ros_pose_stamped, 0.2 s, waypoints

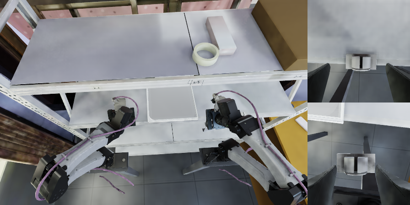R 152 -260 100, 52 11 -85, 11 -99 -6, 60. L 220 220 60, 73 3 -68, 3 -100 -1, 86. Camera -120 50 884, 47 -1 -88, -5 -100 -2
right_pose: {position: {x: 0.1518, y: -0.2599, z: 0.0998}, orientation: {x: -0.960, y: -0.046, z: -0.272, w: 0.042}}
right_gripper: {position: 0.0599}
left_pose: {position: {x: 0.2199, y: 0.2198, z: 0.0605}, orientation: {x: -0.917, y: -0.012, z: -0.398, w: 0.012}}
left_gripper: {position: 0.0863}

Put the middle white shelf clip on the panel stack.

right_pose: {position: {x: 0.1626, y: -0.2434, z: 0.1276}, orientation: {x: -0.954, y: 0.001, z: -0.298, w: 0.036}}
right_gripper: {position: 0.0189}
left_pose: {position: {x: 0.2124, y: 0.2192, z: 0.0409}, orientation: {x: -0.925, y: 0.001, z: -0.380, w: 0.003}}
left_gripper: {position: 0.0870}
